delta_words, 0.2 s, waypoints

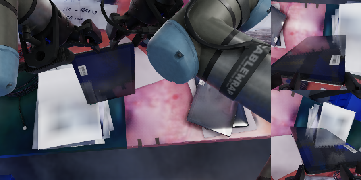R -27 459 368, -42 91 -1, -83 -39 -40, 61. L -126 463 338, 27 94 21, -94 31 -16, 74. Camera 826, 0 89 46, 100 0 0

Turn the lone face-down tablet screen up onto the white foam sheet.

R left 23 up 2 near 20 tipnear 3 cw 2 tipright 1 close 1 L left 21 up 2 near 15 tipnear 3 cw 2 tipright 2 close 1
